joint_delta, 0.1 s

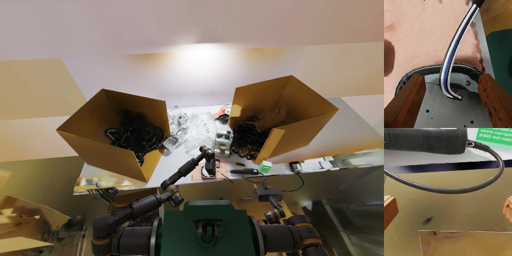R joints 76 -84 70 128 -18 -64 -158, 360 -431 50, 79 0 -61, 0 -100 0, 72. L joints -135 -133 124 -41 -14 86 45, 478 -117 63, -5 -34 -94, -99 16 0, 35. Camera -108 50 1204, 66 -1 -75, -2 -100 -1

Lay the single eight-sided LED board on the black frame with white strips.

L511501506415506570480499
